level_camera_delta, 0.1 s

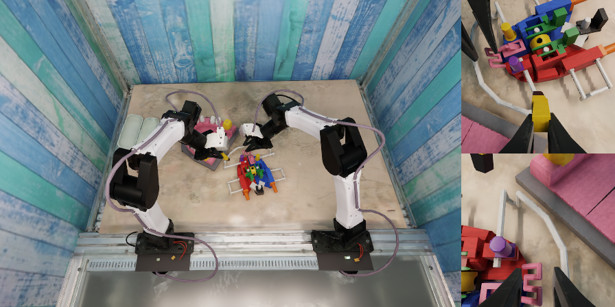R 46 854 525, -69 71 -17, -27 -3 96, 24. L -54 801 459, 64 77 -6, -11 2 -99, 12. Camera 924, -2 86 50, 100 2 0

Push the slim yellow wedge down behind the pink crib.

R500506498497501499499 L500500500500500500488
